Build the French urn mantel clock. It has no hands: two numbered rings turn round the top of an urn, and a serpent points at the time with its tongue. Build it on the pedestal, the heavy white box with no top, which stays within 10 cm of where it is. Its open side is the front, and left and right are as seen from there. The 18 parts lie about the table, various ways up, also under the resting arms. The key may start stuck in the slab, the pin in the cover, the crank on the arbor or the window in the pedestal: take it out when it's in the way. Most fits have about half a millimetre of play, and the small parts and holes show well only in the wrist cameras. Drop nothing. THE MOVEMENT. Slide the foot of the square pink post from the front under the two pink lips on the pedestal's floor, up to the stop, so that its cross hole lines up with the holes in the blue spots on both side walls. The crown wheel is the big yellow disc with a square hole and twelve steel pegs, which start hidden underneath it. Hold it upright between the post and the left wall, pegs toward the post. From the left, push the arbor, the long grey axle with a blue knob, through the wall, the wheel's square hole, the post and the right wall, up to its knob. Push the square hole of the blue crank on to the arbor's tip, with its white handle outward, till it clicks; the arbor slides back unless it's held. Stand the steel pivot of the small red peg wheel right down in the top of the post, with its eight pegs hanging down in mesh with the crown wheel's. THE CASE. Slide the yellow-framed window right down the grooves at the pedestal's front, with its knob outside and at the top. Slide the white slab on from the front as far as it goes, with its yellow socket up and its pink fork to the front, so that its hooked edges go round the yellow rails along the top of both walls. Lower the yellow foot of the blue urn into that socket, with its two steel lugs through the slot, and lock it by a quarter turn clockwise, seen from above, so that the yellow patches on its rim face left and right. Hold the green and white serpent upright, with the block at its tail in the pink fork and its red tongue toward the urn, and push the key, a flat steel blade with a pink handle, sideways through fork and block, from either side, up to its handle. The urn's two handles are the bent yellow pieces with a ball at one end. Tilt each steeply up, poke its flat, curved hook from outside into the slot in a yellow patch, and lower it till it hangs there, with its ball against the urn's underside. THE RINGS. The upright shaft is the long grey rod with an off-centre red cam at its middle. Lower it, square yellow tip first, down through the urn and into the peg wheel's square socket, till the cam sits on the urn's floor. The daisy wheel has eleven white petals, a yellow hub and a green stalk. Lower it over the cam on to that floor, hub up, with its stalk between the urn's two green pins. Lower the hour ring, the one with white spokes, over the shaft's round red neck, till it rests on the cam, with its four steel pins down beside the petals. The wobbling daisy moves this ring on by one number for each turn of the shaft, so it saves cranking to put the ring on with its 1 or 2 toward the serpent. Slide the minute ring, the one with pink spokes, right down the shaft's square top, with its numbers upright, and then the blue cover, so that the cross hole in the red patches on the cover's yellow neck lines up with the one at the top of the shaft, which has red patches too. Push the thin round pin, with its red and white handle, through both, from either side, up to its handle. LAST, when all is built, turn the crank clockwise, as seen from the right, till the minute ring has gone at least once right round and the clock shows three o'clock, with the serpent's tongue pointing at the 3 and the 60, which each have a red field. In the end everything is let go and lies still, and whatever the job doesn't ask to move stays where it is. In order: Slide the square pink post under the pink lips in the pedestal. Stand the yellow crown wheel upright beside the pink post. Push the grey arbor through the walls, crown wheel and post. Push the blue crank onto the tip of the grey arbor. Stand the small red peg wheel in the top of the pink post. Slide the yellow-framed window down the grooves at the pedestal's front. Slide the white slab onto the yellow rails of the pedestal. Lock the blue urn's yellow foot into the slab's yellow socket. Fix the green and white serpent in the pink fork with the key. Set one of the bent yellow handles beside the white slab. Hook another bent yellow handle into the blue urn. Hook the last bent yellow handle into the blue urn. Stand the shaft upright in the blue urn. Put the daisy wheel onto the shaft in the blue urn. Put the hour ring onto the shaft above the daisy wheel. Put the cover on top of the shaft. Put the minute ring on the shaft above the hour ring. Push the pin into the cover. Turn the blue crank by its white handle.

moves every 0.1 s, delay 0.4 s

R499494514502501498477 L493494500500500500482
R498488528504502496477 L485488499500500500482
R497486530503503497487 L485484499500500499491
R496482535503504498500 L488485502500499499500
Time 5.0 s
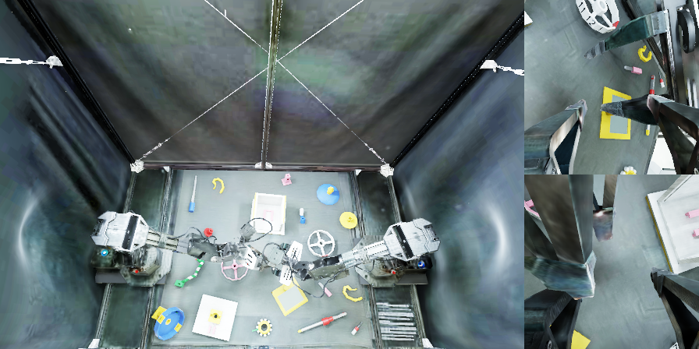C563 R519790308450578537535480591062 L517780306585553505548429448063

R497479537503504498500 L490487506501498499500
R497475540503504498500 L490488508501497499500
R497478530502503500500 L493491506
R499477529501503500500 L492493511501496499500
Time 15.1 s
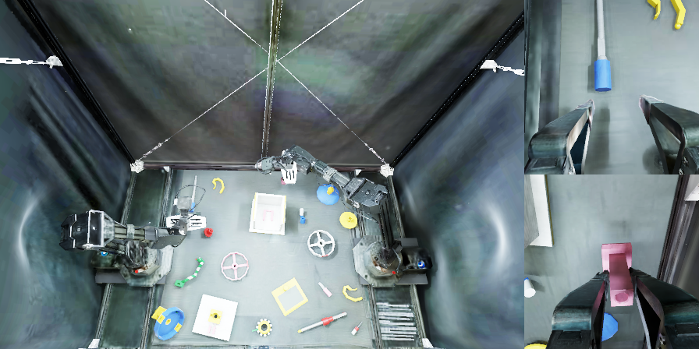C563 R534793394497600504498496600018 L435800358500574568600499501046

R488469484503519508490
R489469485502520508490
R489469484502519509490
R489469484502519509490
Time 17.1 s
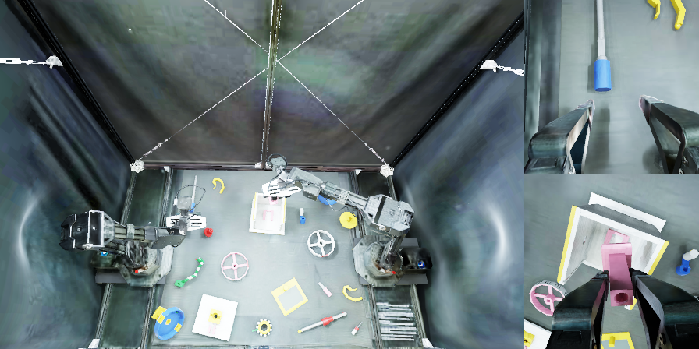C563 R519771362482598509595515528018 L435800358500574568600499501046

R495532482496508494490
R496524486497505495490
R497519490499504496490
R498517490499505496490
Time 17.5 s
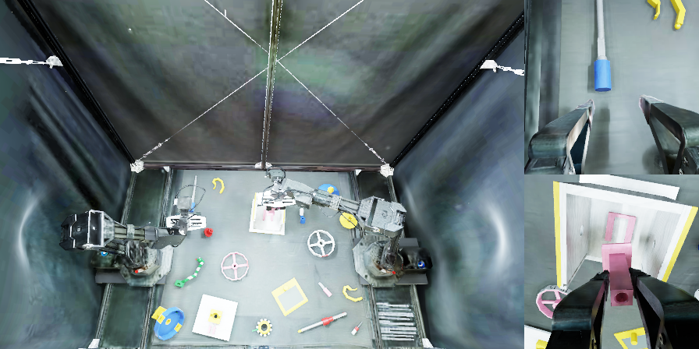C563 R516782353489599504599511509018 L435800358500574568600499501046

R499516491499504497490
R499513492499503498490
R499511494500502498490
R499509495500502498490
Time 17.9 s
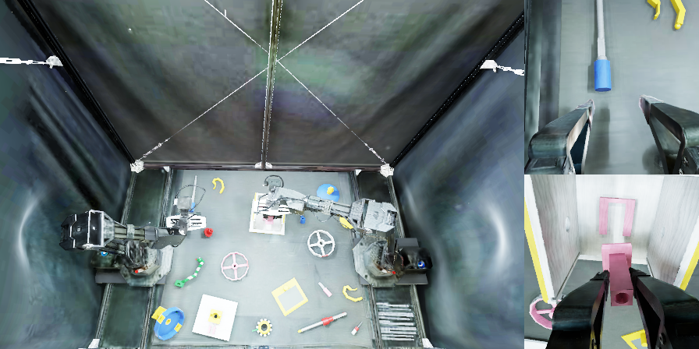C563 R515791348495600501600505501018 L435800358500574568600499501046

R499508495500502498490
R498507496
R498506497500501499490
R499507497500502498490
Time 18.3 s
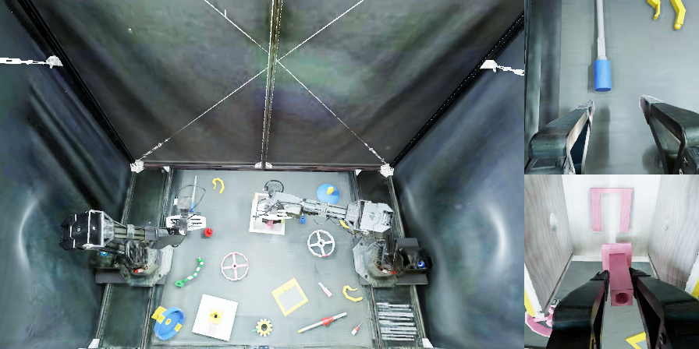C563 R516796345499600499600501496018 L435800358500574568600499501046

R499505498
hold
hold
R498498501
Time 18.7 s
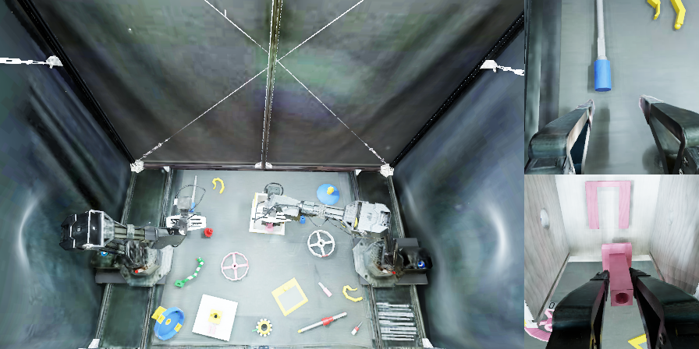C563 R516798343501600499600499494018 L435800358500574568600499501046

R497498501
R498498501
R497498502
R498498501
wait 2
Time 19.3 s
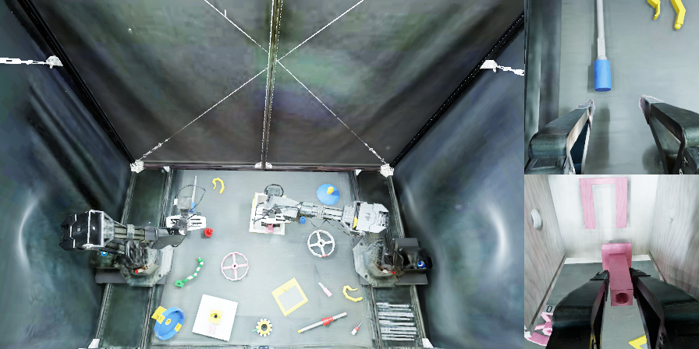C563 R516800342502600498600497493018 L435800358500574568600499501046

hold
R498502502
R497505505
R498505504
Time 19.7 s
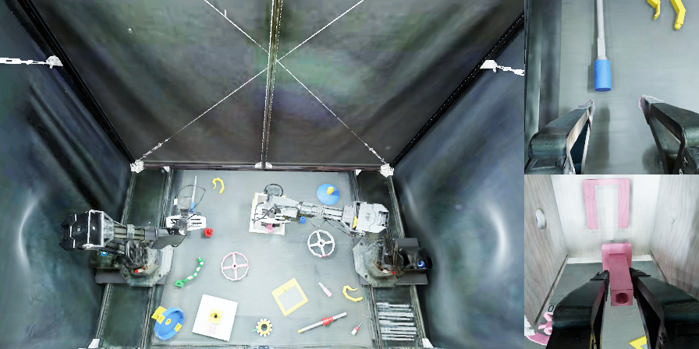C563 R516799342502600499600498493018 L435800358500574568600499501046

R498504505
R497504507
R497504507
R499504507
R500504507
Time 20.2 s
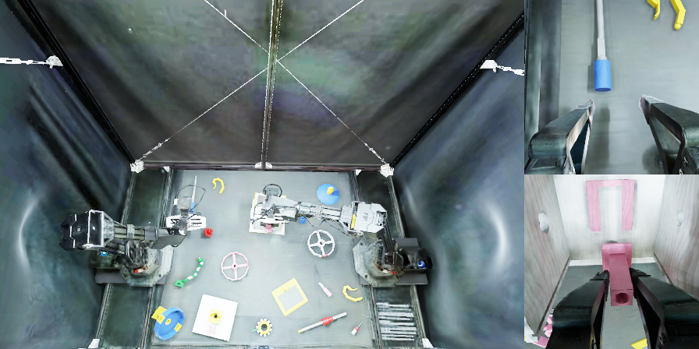C563 R515800343502600499600498493018 L435800358500574568600499501046

R500504508
R501504507
R501503505
R501501505
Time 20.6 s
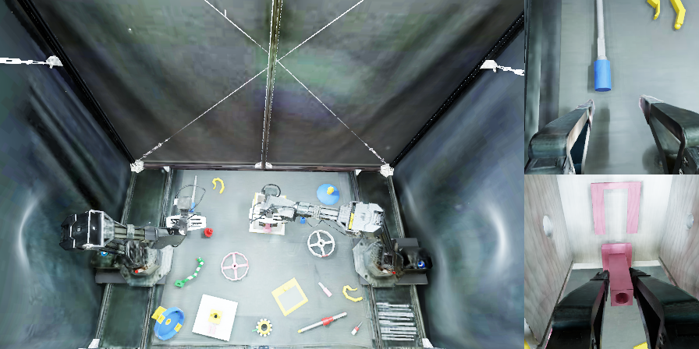C563 R514802343502600499600498493018 L435800358500574568600499501046

R502501504
R502501504
R502501504
R502501504
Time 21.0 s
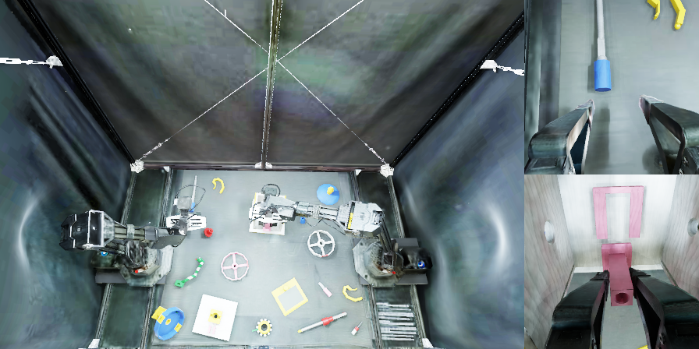C563 R513803344502600499600498493018 L435800358500574568600499501046

R502501504
R501501504
R502501503
R501501502
R501501502
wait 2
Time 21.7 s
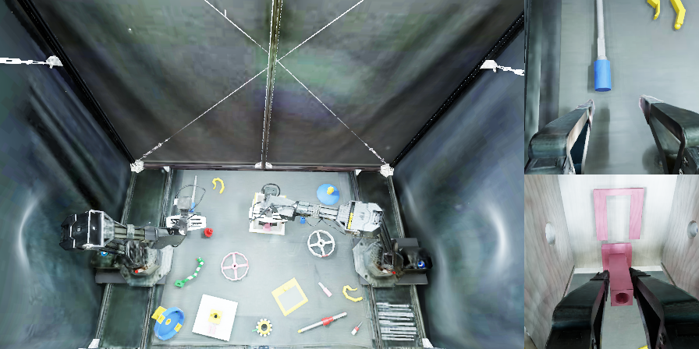C563 R513803345502600499600498493018 L435800358500574568600499501046

hold
R500501498
R500501498
hold
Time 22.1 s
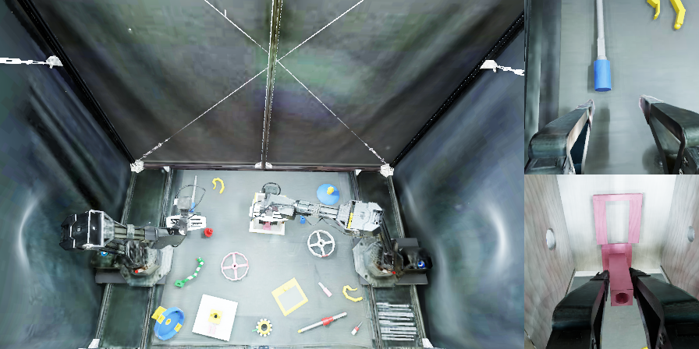C563 R513803346502600499600498493018 L435800358500574568600499501046

R500501498
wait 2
R501500500
R501501501
R501501502
R501501503
R501500505
R501500506
R501500507
R501500509
R502501510
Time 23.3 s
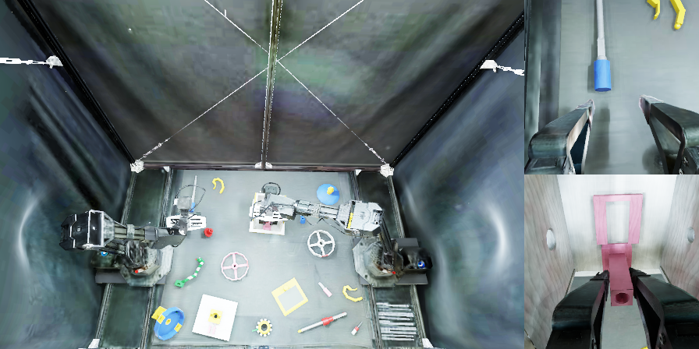C563 R514803346502600499600498493018 L435800358500574568600499501046

R502501512
R502500512
R502501512
R502501510
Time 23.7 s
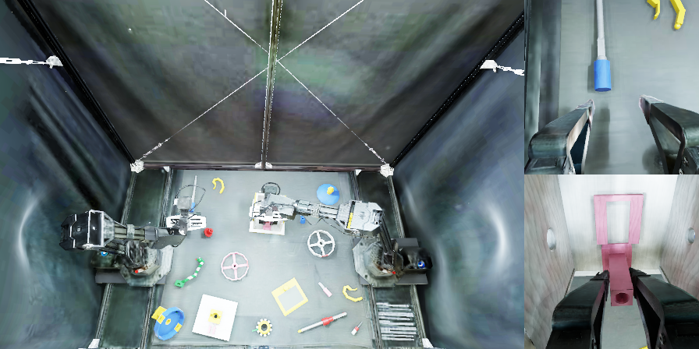C563 R514803346502600499600498494018 L435800358500574568600499501046

R502502510
R501500510
R501500510
R501501509
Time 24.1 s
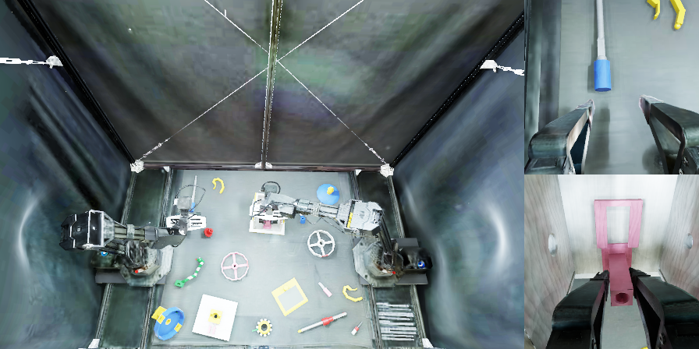C563 R514803347502600499600498495018 L435800358500574568600499501046

R501501509
R502501509
R502501509
R501500510
R502501509
R501501509
R501501509
R502501509
R501500509
R502501508
R501500509
R502501509
R501501509
R502501508
R501500509
R502500509
R501500509
R502501509
R501501509
R502500509
R502500509
R501499509
R501500508
R501500508
R501500507
R501500507
R501500506
R501499504
R500500498
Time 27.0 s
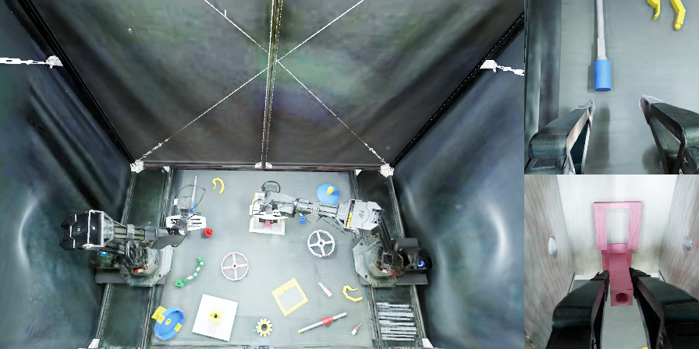C563 R514803347502600498600498494018 L435800358500574568600499501046

R499500497
R499500497
R499499497
R500500497
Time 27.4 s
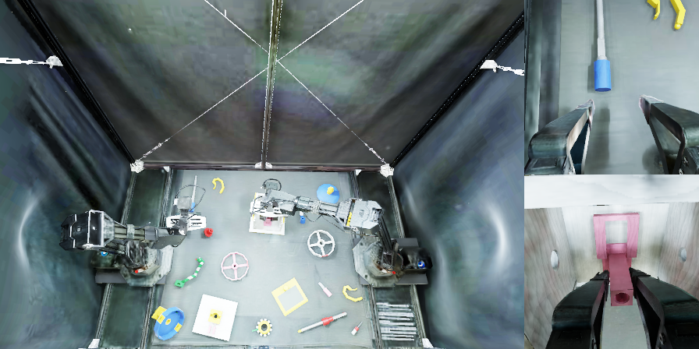C563 R514803350502600499600498492018 L435800358500574568600499501046

R499500497
R499500497
R500500498
R500500498
R499500497
R500500500
R501500503
R501500505
R500500506
R500499509
R501500510
R501499512
R501499513
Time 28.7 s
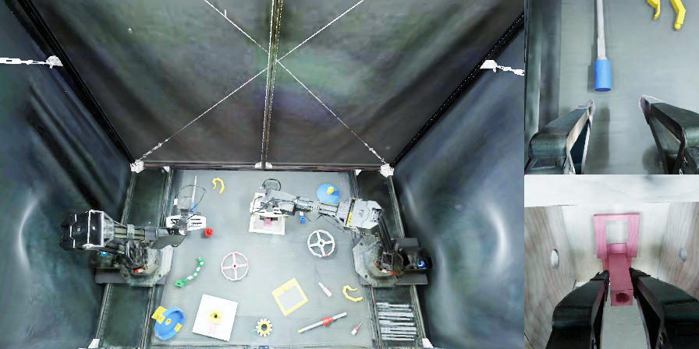C563 R514803350502600499600498493018 L435800358500574568600499501046

R501500513
R502500512
R501499511501502502490
R501500509
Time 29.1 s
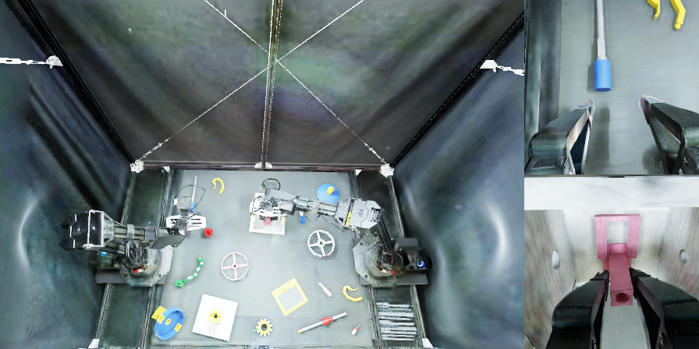C563 R514803350503600498600497495018 L435800358500574568600499501046

R501500508
R500499508
R501500508
R501500508
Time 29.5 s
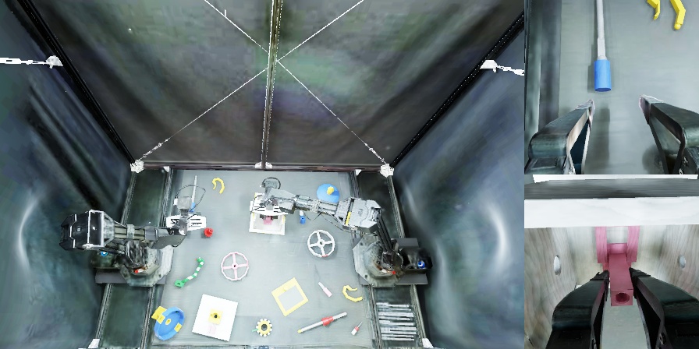C563 R514803351502600498600497494018 L435800358500574568600499501046

R500499508
R501499508
R500499508
R501500508
R500499508
R500499508
R501500508
R501499508
R501500508
R500499508
R500499508501502501514
R500499508501502501507
R501500507
R500498503
R499498499
R500498498
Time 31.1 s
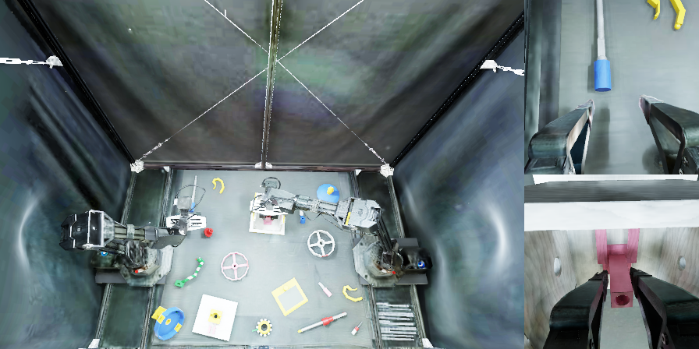C563 R514803352502600499600498494024 L435800358500574568600499501046

R500498498
R499498491502500500500
R498499485504500499500
R498498483510499499500
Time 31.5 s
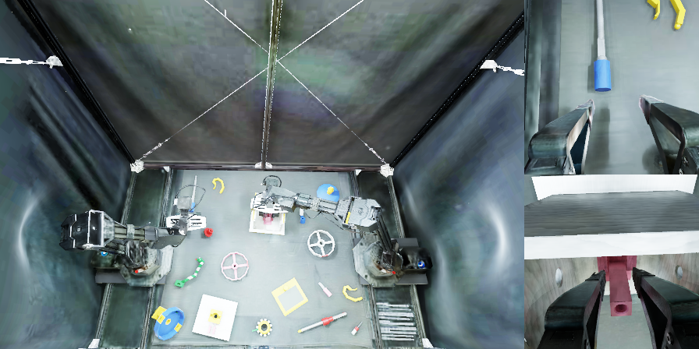C563 R515803354502600499600498493025 L435800358500574568600499501046

R496493483515498499500
R497492486517498500500
R497491489518498500500
R497492491519498499500
R498492491519498499500
